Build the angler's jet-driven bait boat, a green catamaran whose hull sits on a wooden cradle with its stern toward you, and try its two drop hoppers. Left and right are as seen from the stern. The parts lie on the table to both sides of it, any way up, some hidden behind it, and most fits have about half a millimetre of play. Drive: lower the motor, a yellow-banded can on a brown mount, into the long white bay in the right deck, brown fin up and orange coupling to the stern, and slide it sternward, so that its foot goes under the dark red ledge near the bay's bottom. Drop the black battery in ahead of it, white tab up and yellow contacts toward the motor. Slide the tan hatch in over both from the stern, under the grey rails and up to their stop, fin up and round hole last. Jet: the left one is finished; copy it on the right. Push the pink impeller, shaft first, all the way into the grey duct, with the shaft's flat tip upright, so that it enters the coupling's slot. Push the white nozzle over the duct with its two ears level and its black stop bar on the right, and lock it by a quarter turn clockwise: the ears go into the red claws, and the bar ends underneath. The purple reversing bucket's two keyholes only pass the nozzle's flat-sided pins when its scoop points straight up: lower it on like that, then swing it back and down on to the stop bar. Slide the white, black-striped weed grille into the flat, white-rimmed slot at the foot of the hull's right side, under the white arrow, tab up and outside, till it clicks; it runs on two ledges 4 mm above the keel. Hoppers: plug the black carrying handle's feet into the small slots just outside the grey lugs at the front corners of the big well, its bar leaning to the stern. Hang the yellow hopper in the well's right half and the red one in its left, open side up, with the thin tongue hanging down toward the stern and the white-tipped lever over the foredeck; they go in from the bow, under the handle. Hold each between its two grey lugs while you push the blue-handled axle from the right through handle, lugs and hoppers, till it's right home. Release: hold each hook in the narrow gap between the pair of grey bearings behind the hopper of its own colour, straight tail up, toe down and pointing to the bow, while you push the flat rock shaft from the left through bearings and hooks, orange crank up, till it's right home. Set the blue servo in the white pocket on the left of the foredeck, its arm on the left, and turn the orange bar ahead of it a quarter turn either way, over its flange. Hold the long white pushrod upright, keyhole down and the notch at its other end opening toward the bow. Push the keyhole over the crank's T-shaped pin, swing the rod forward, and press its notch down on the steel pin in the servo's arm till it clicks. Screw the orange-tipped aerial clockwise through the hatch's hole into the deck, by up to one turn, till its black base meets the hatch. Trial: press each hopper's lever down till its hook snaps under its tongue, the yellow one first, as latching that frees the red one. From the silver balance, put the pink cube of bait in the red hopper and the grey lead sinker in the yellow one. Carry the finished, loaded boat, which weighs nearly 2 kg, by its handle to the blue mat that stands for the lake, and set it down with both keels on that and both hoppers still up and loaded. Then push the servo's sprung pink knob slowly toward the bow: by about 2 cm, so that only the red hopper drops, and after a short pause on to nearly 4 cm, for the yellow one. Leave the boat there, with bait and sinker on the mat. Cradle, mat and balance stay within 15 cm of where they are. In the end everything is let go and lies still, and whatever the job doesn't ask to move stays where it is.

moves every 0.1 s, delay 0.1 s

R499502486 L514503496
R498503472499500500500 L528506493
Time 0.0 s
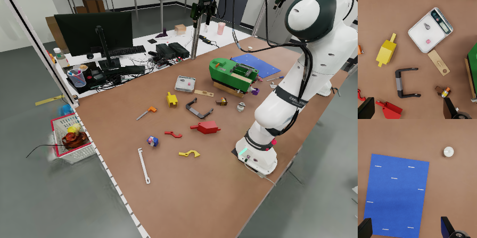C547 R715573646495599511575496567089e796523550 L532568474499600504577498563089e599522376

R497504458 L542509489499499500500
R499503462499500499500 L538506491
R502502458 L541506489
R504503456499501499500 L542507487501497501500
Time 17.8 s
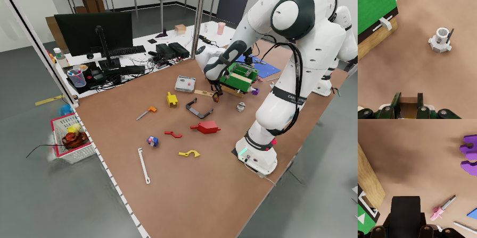C547 R668666554533576445568522570036e743559554 L584664462559581506509501400024e594526385

R504514495501502480490 L498508501501501484490
R501516499502501485490 L497509504500501486490
R500515501503501489490 L499507504500501489490
R500513501503501491490 L500504504500501490490
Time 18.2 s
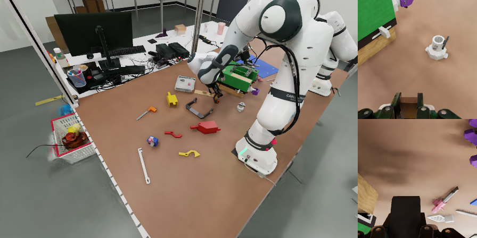C547 R670671550546568443572510569036e737571555 L584665461570571506508501400024e587529389

R501511501503501492490 L500503503500500491490
R502510501502501493490 L499503502500500492490
R502509501502501493490 L499503501500500492490
R502508501502500494490 L498503500500500493490
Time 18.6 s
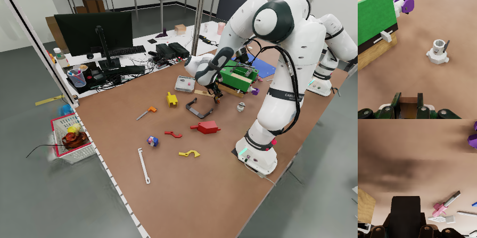C547 R670675549549565442573505568036e735576555 L584666461575566507508501400024e584531392

R501505502502500495490 L498502500500500494490
R501503503502500496490 L499503500500500489490
R501500504502501497490 L500504501500500483490
R501499504502501497490 L499505501500500485490e466521510
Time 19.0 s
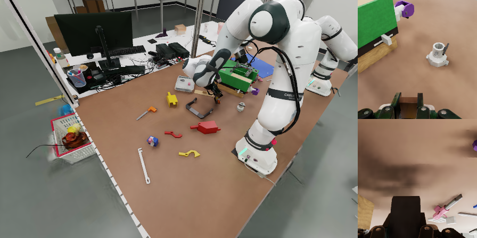C547 R671677548551564442573503568036e734580555 L585666461579561507508501400024e581533394

R501498504502501497490 L497507501500500490490e471518507
R501498504502500498490 L498505502500500494490
R501499504 L500501502500501496490
R501499503 L501499501499502497490
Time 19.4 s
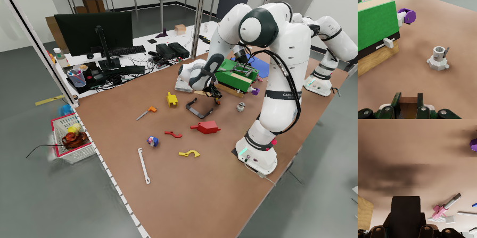C547 R671677549552564443573501568036e734580556 L584668461584554509509501400024e575537395

R501500502 L502499500
L500500499
L499502497
L499502497
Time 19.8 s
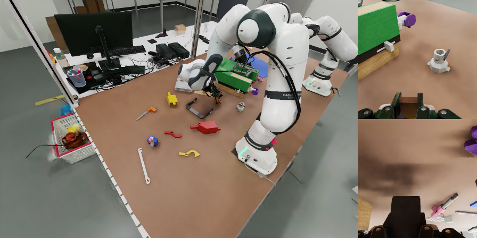C547 R671677549552564443573501568036e734580556 L584667462585552508508502400024e573538396

L499501498
hold
hold
hold
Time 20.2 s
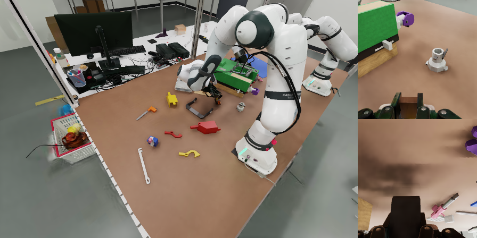C547 R671677549552564443573501568036e734580556 L584668461586551507507501400024e572538396

hold
hold
hold
R500507500 L501505500500500502490
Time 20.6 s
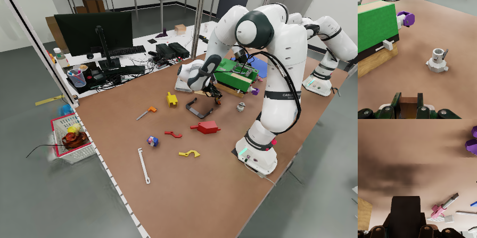C547 R671677549552564443573501568036e734581556 L584667462586551507508500400024e572538396

R500514500 L501512500
R500517500 L501515500
R499518500 L501517500500499503490
R498514500 L500516501500499503490
R496509501 L500512501501500503490e496502500
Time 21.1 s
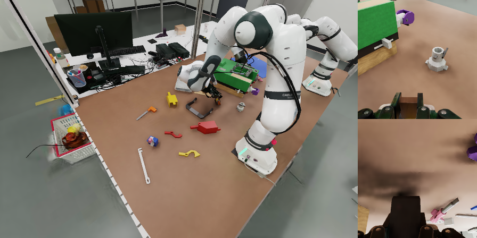C547 R672680549553563443573500568036e733582557 L584669461586551506508499400024e572539396

R495506501500500502518 L500509502501500503518
R495504501500500502518 L500507502501500503518
R496504501500500502518 L498507501501499502518
R497504501500500501512 L498507500501499502511
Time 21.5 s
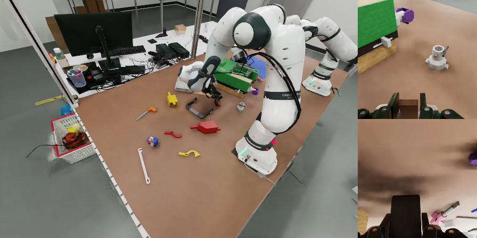C547 R672681549553563443573500568047e733583557 L585670462585552506507500400036e571539396

R497504500 L498506499
R498504500 L500505499
R498503500 L501503499
R499502500 L501502499
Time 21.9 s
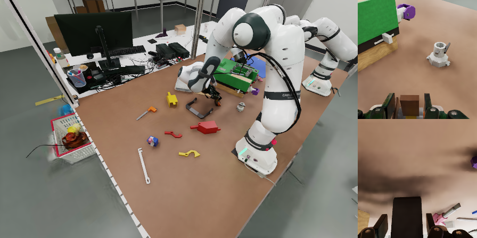C547 R671682549553563443573500568054e733584557 L584672462584553507508500400042e571540396

hold
hold
hold
hold
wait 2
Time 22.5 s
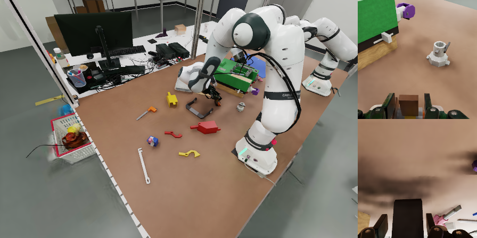C547 R671682549553563443573500568054e733584557 L584672462584553507508500400042e571540396

R500497500505500505500 L499499500500500509500
R500494501511500510500 L499499500499500517500
R503488500515500513500 L500496498498500523500
R510480497518499514500 L502492496497500527500
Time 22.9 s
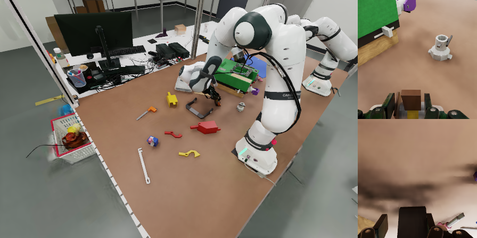C547 R668684550547570446574502567054e734580555 L583674463580560507508502400042e573538396

R515476497519499514500 L503489495496500529500
R520476497519499514500 L503489494496499530500
R523478498519499514500 L502490493496498530500
R525481499518500514500 L502491493496498529500
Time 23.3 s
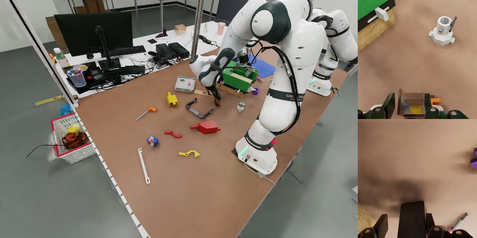C547 R664680550535585461573501568054e739563547 L583674463560580505506502400042e585530391

R525482499518501515500 L501492492497497529500
R524482500518501515500 L501492493497497528500
R523482500518502514500 L501493493498497527500
R522482499518502513500 L501494494498497526500
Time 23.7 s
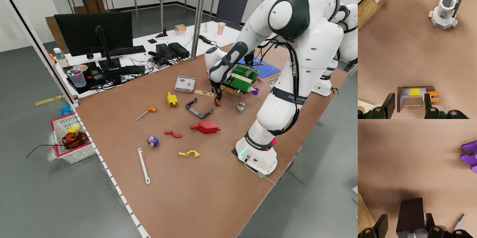C547 R665677550520595477572502569054e748548540 L582673463535594502505501400042e596525386

R521484499514502510500 L501494495499497520500
R520485500513502510500 L501495496499496519500
R518485502513503511500 L500495496499496521500
R516487503511503509500 L500495496499496518500
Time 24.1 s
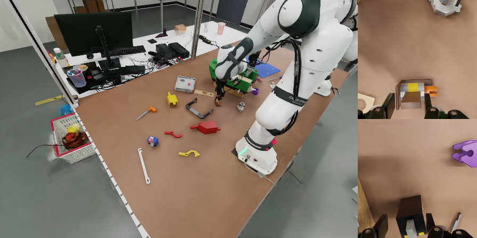C547 R666674550507599492572500570054e756540535 L582673462513599501504500400042e602524383

R516489501507503506500 L503495497500496511500
R515492500504502503500 L502495498500496505500
R513494502502502501500 L500495497500497502500
R512495503 L499495498500497502500
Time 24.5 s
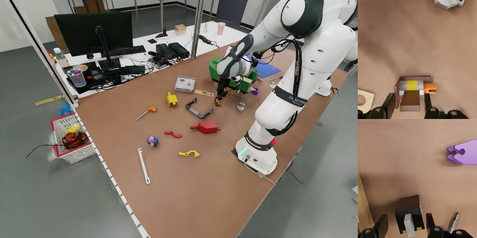C547 R667672550501600499572500569054e761536533 L582673462502600500505500400042e604523382

R511495503 L499496498500497502500
R509495502 L500496498
R506496500 L501497498
R503498499 L501498498
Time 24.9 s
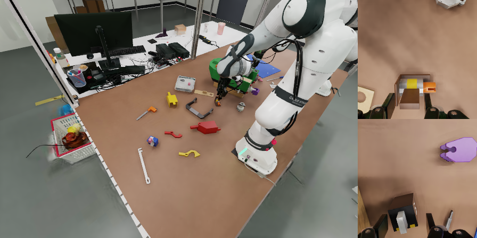C547 R669671551501600500573500568054e762535533 L582672462500600500507500400042e604523381

hold
hold
R499501501
R498501501
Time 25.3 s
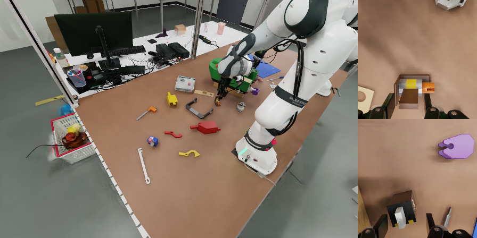C547 R670670550500600500573500568054e763534532 L582672461500600500508500400042e605523380

R498501501
R498501501
R498501500
R498501500
R498501501
R498501500
R496501500500494500500
R494501499500487500500
R492500497500481500500
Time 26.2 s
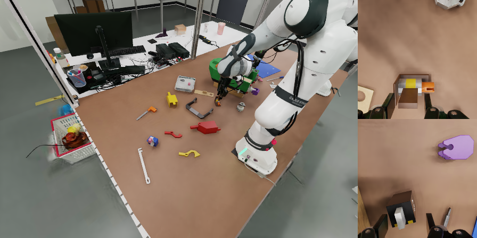C547 R670670550500600500572500570054e763534532 L582672461500600500508500400042e605523380

R491501496499478500500
R493502497499484500500
R495502500499490500500
R497503502499494499460 L500501502500500499460
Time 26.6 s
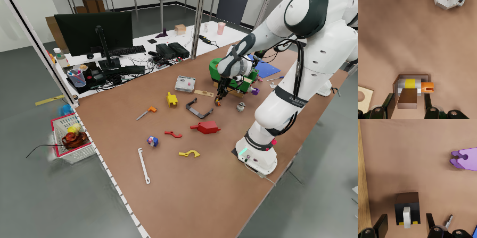C547 R668670549500600501560500580054e763534532 L582672461500600500508500400042e605523380

R497502502499496499460 L500501502500500499460
R497502501499497499460 L500501502500500499460
R498502500499498499460 L500500502500500499470
R499502500499498499469 L500500502500500499475
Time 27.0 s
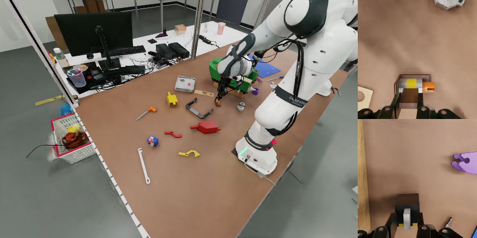C547 R668670550499600501557500582026e763535533 L582672461500600500508500400025e605523380

R500502500499499499480 L500501502500500499475
R500501500499499499490 L500501501500500499475
R501501499499500499492
R501501499500500500492
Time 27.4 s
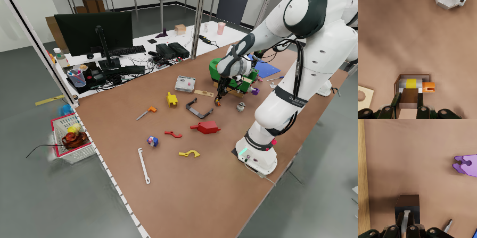C547 R667670550500600500556500583008e762535533 L582672461500600500508500400025e605523380

R501501499500501500492
hold
hold
hold
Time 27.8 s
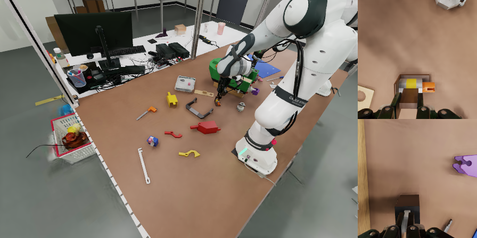C547 R667670550500600500556500583008e762535533 L582672462501600500508500400025e605523380

hold
R501487499 L501486500
R501474499 L501471500
R506457505 L503451503
R510442511 L504433506502499502490
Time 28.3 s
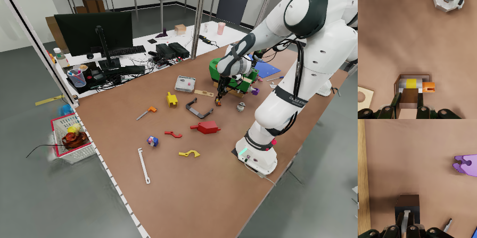C547 R667669550501600500556500583008e763534534 L582670462503600498508498400025e606522379

R520435523 L510422512502496503490
R529434533 L517420516502492503490
R538440541 L524425523502489503490
R544447544 L529432529501485503490
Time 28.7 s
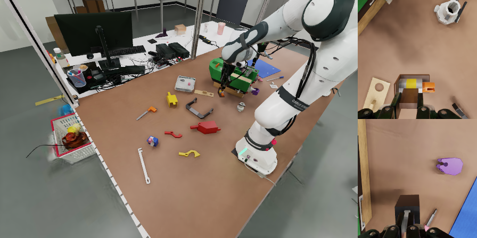C547 R670654556501600500557500582008e772530536 L585651466503600499511499401025e613521370

R545457540 L530445531501485503490
R542465535 L529456532500485503490
R539470530 L526465531500486502490
R537474528 L525471532500486502490
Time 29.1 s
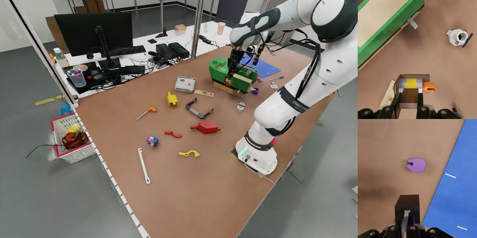C547 R680642570501600500558499581008e783525539 L594635475502600500522500402025e616521366

R537475529 L524475534500485502490
R537476529 L524477535499485502490
R538477530 L525479537499486503490
R539479530 L525480539499486503490
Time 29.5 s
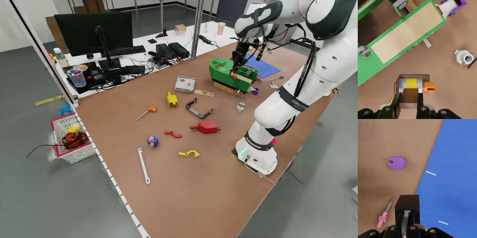C547 R689637579501600500558499581008e790523541 L603628484503600501533500406025e615521370

R539480529 L525481540499486503490
R530485518 L525483541499485503490
R520489508 L525484542499485504490
R512492500 L526485542499485503490
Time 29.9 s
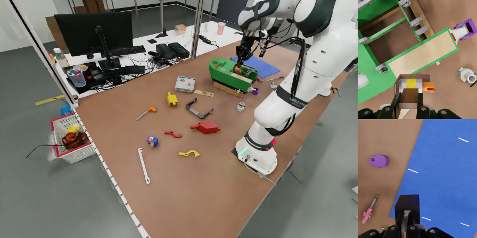C547 R697633588501600500558500581008e797522542 L612623495503600500544499410025e612522378

R507494497 L527487543500485503490
R506494498 L527489544500485503490
R505494498 L527490544500485503490
R503495498 L528491545500484503490
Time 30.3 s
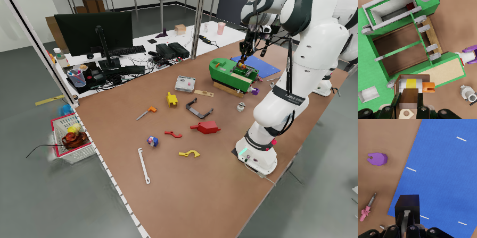C547 R699633589501600500557500582008e799521542 L619620504503600500553498415025e608525387

R502497498 L529493546500484503490
L529494546501484503490
L529496547501484502490
L529499547501483502490
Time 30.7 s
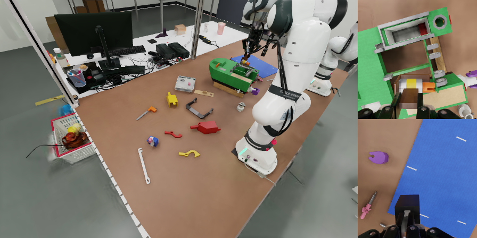C547 R700631588500600500557500582008e801521542 L630620516502600499564498423025e606531401

R499501501 L528500548501483503490
R499501501 L524505544501484503490
R499501502 L520508540502485503490
R499501502 L515508534502486503490
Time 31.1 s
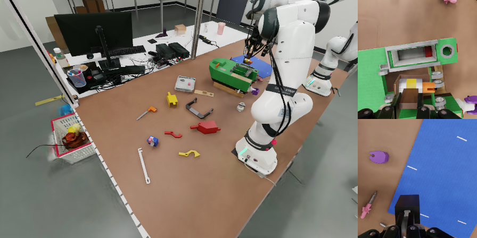C547 R700631588500600500556500583008e801521542 L639622527502600498573497432025e606538412

R499501502 L510506529502488503490
R499501501 L505500523502490503490
R499501501 L501499517503493503490
R498501501 L499499513503494503490
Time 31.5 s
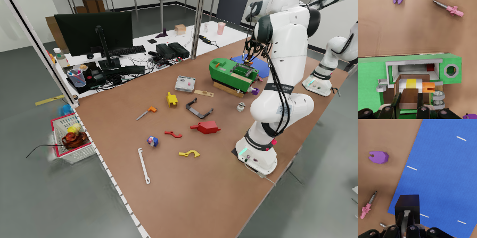C547 R700631588500600500557500582008e801521542 L643628533503600497578496438025e608545420

R498501501 L497499510503495504490
R498501501 L497499510503496504490
L498500510504496504490
R498500501 L498500510504496504490
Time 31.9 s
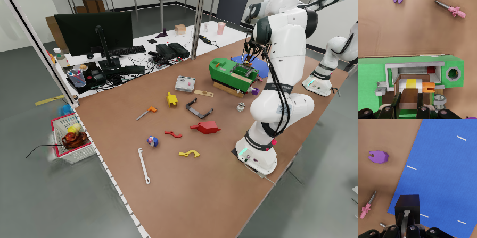C547 R700631588500600500557500582008e801521542 L643630533503600496579495439025e608547421

R498499501 L498500510504496504490
R498499501 L498497511505496503490
R498499501 L498495511505497503490
L498492511505497503490
